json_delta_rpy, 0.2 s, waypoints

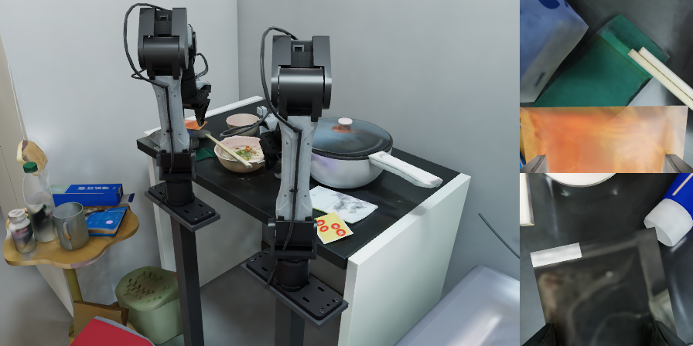R 219 83 88, 9 39 -91, 97 -24 0, 46. L 173 382 118, 14 8 -99, 52 -86 0, 56. Camera -496 -650 628, 58 65 -49, 74 -67 0

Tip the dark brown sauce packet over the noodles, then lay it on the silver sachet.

{"right": {"position": {"x": 0.2, "y": 1.1, "z": 1.3}, "rotation": {"roll": 0.4, "pitch": -0.1, "yaw": 0.1}, "grip": 0.41}, "left": {"position": {"x": -0.1, "y": -0.3, "z": -0.3}, "rotation": {"roll": -0.1, "pitch": 0.1, "yaw": 0.0}, "grip": 0.51}}
